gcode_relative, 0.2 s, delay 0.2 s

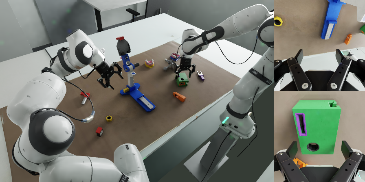R 389 -327 58, -21 13 -97, -53 -85 0, 87. L 452 192 234, -32 -41 -86, 19 -91 36, 78. Camera -175 522 868, 57 -42 -70, -59 -81 0

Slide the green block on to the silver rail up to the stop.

T1 G91 G1 X-0.5 Y0.9 Z-4.9 A0.0 B0.0 C0.0 S87.3
T2 G91 G1 X0.0 Y0.0 Z0.0 A0.0 B0.0 C0.0 S78.1
